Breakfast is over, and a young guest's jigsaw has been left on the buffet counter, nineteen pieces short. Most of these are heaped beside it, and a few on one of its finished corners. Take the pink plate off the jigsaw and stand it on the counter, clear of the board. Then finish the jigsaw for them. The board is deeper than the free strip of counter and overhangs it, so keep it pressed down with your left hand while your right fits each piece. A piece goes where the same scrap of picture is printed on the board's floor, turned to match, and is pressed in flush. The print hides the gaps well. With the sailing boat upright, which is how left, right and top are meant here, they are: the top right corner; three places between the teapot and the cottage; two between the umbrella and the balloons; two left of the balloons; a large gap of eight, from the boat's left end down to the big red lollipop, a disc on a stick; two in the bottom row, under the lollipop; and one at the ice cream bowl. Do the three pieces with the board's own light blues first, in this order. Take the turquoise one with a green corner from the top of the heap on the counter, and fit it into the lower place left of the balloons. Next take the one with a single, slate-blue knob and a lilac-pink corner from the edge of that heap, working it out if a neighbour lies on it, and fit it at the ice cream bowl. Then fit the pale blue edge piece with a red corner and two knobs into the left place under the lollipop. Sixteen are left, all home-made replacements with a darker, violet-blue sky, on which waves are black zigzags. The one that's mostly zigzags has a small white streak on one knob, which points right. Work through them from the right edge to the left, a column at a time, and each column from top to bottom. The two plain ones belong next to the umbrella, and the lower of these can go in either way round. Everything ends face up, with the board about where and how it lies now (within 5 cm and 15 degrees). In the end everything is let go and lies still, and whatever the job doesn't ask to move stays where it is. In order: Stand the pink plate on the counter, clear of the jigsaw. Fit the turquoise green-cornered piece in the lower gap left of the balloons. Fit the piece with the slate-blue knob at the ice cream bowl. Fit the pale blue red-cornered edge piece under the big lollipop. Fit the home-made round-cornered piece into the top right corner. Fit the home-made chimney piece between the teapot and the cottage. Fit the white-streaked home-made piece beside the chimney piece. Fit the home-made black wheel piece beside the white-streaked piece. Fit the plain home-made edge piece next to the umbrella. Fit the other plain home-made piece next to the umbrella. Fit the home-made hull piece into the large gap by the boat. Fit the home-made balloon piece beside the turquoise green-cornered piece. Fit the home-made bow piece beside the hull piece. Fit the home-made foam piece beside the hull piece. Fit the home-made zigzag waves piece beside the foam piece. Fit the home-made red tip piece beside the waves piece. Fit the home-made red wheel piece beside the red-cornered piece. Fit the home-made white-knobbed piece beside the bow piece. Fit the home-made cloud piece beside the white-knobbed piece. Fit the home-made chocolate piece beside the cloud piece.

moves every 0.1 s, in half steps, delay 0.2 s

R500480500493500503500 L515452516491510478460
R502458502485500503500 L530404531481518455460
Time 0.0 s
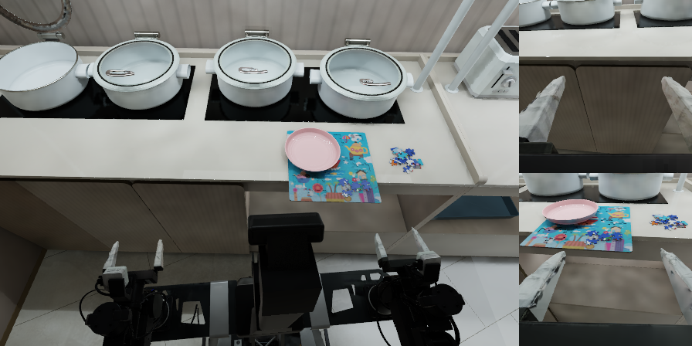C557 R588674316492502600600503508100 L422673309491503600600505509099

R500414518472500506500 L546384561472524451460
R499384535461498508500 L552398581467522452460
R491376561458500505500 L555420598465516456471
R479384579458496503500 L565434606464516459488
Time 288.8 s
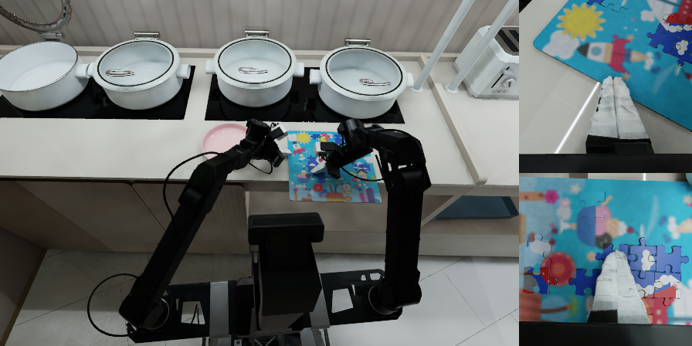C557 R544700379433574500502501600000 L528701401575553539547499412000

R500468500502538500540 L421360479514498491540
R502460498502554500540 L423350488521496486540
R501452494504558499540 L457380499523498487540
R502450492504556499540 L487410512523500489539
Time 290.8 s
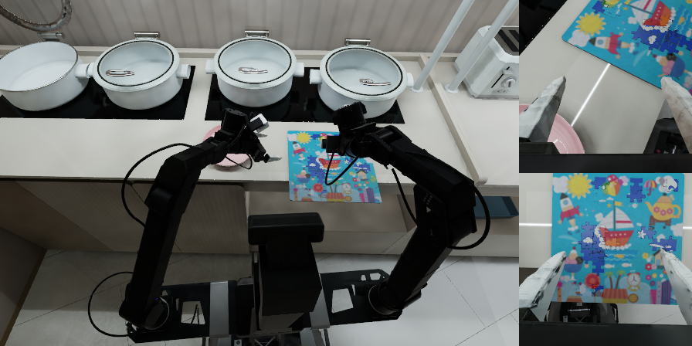C557 R558662380502576565600500497099 L512681394576552540547500412098

R498496500
hold
hold
hold
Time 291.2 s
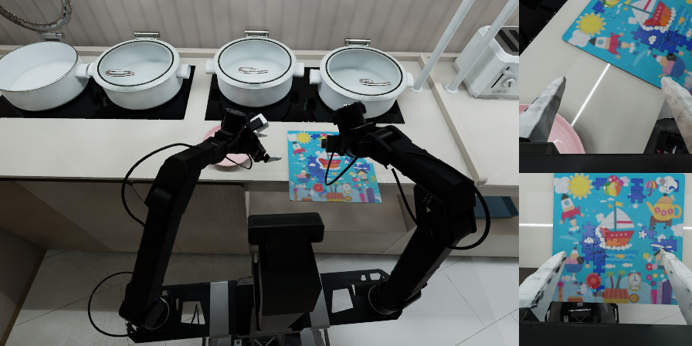C557 R558662380502576565600500497099 L512681394576551540547500412098

hold
hold
hold
hold
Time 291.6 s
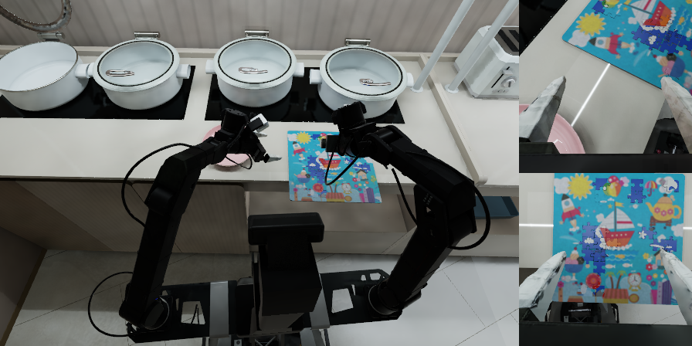C557 R558661380502576565600500497099 L512681394576551540547500412098

hold
hold
hold
hold
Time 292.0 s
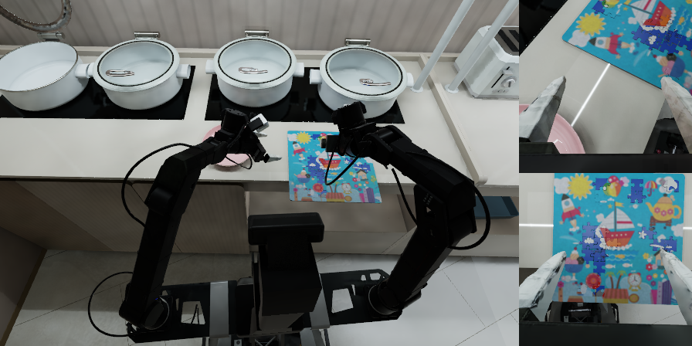C557 R558661380502576565600500497099 L512681394576551540547500412098

hold
hold
hold
hold
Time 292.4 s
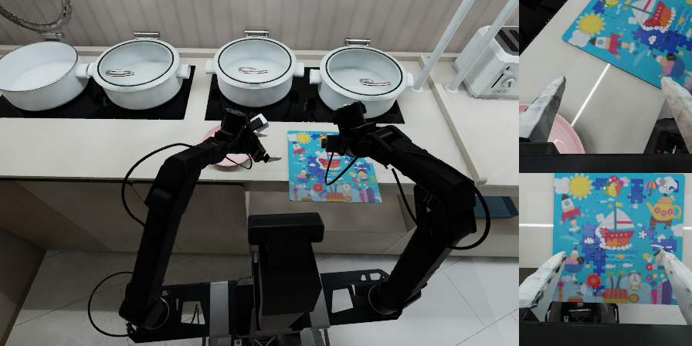C557 R558661380502576565600500497099 L512681394576551540547500412098

done
